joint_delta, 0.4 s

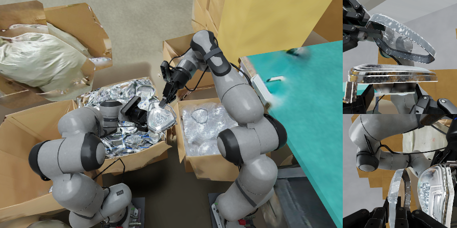R joints 25 11 -15 -90 69 49 -25, 350 25 920, -80 56 -19, 16 -11 -98, 13. L joints 25 5 -25 -132 -77 54 134, 322 44 815, -54 -77 35, -82 58 0, 67. Camera -107 -7 1551, 54 0 -84, -5 -100 -3

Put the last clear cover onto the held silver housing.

R495520501491519491504488 L500500500500500500500460
